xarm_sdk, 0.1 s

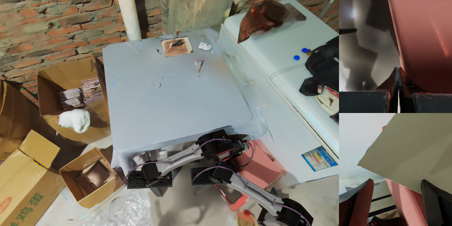R -72 -503 478, 65 -69 -33, -24 22 -94, 65. L 164 -324 434, 23 -52 -82, -93 -37 -2, 0. Camera -160 48 1639, 48 -1 -88, -5 -100 -2
right.set_servo_cartesian([-72.1, -502.6, 477.7, -109.1, -1.4, -136.2])
right.set_gripper_position(640)
left.set_servo_cartesian([163.7, -324.4, 433.5, -178.3, -34.9, -69.1])
left.set_gripper_position(0)

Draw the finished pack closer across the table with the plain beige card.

right.set_servo_cartesian([-62.3, -500.9, 482.3, -106.7, 0.3, -135.2])
right.set_gripper_position(645)
left.set_servo_cartesian([158.4, -333.2, 436.3, -179.4, -36.6, -69.9])
